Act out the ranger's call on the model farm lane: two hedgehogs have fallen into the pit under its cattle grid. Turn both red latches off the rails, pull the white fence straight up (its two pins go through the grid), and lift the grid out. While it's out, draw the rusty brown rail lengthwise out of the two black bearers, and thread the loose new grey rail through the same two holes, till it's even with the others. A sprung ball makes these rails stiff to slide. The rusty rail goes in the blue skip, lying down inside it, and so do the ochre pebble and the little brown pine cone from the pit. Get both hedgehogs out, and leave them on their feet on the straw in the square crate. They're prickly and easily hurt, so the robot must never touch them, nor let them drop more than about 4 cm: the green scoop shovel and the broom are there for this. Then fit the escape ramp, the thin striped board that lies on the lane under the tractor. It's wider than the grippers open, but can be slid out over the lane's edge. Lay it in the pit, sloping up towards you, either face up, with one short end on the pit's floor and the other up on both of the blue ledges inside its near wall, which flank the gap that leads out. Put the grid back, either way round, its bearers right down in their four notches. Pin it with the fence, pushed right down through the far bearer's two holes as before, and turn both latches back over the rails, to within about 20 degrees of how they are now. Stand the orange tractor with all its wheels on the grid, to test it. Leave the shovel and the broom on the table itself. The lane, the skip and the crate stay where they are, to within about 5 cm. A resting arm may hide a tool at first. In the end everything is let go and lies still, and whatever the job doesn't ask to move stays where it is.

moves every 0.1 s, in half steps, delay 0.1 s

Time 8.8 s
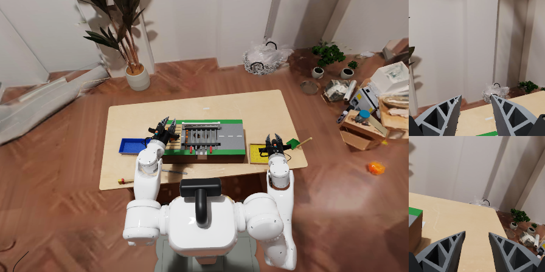C559 R577760411507530595597476500029e570767276 L454737422527512595596498473029e425773297

R440488515477502509500 L533522465471494504500
R440484509478502507500 L531522466471494504500
R439488501475502508500e671402567 L529528467468494510500e377450564
R439502482464504506500e668386583 L528538461463492513500e399444582
R431512467454504505500e637390604 L530542455457492513500e439452590
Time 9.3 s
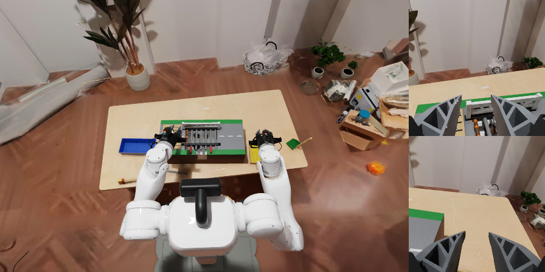C559 R565756415505544590599485501029e580765292 L460743415521536591598493481029e415768305

R427516453448506506500e596412616 L532546451454490514500e486468590
R426520442441506505500e571418626 L532544451454490514500e400378630
R425518436439504503500e580382634 L536542452454492514500e349282658
R428514433441504502500e591334633 L508544457456488520500e367232650
R460514442453504497500e576350599 L478530476472486521500e423300590
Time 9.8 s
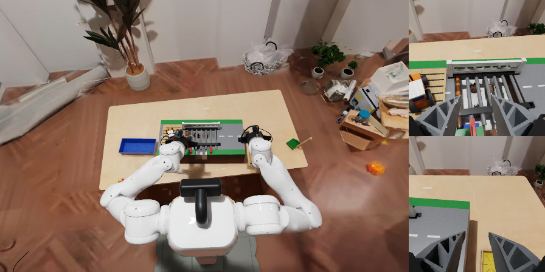C559 R549756411500563577600497503029e595750309 L472752404517564575599490486029e399748328

R484516447458508493500e554362575 L473522482476484516500e468348562
R486502473474506496500 L493512486480490512500
R479496487486502501500 L510510488484496507500
R488496495494502500500 L508504497493498505500
R491498495494502500500e504466517 L507506495493498502500e507462516
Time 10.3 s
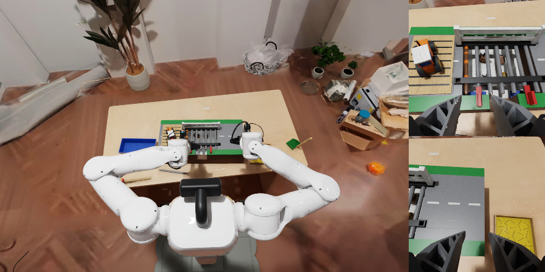C559 R541757402502581558600497501029e604726326 L471758399504580560600498496029e392717344

R488500492490502502500e503464518 L508510491490498502500e510462516
R488498495493502502500 L505506494492498503500
R488498495494500500500 L508506491490498502500
R488500495494500500500 L508506494493498502500
R491500498496502502500 L507506495493498502500e510462513
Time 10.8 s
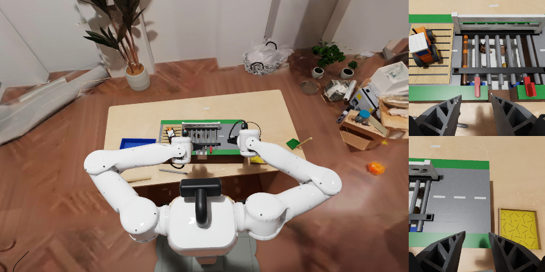C559 R538757400501585553600499500029e604719330 L473760396502584554600499498029e394711347

R490500494493502502500 L506508492492498501500e509456511
R491500495493500502500 L501500498
hold
Le503488503
Le503490503
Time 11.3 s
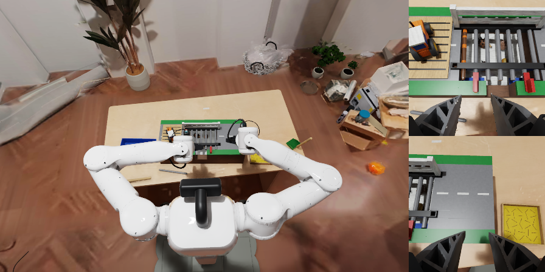C559 R536757399501587550600500499029e604716332 L474761395501587550600499499029e396705349

hold
hold
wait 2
L502512504
L502524507
L498550512e508492506
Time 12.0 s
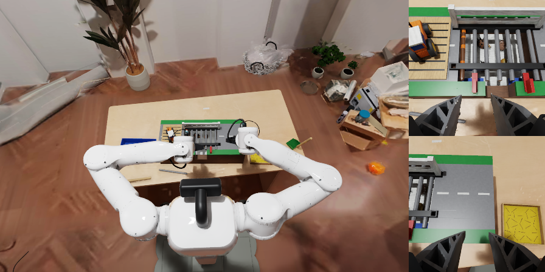C559 R536757399500587549600500499029e604716332 L474762396501586551600499499029e396704349

L500566516e509492508
L492544512
L497536510
L498540514
L497544510e511496509
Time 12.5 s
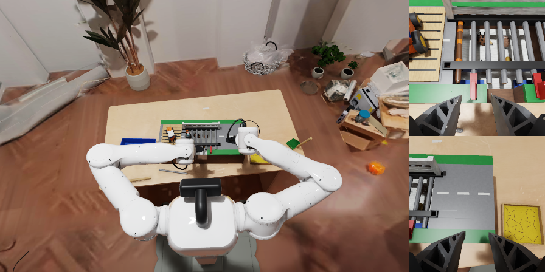C559 R536757399500587549600500499029e604716332 L474774399501586551600499499029e398705350

L498534509e511488509
L496516507
L496514507
L498516509
L498518506
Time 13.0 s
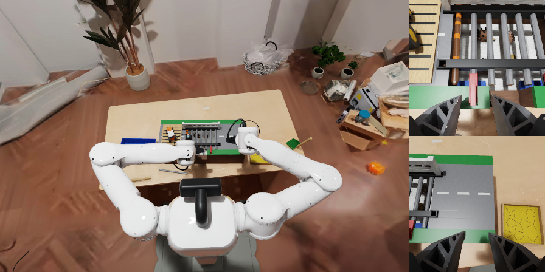C559 R536757399500587549600500499029e604716332 L474780401501586550600499499029e399704352

L498516506e509490508
L498514506e509488508
L496510507
L499510507
L498508506
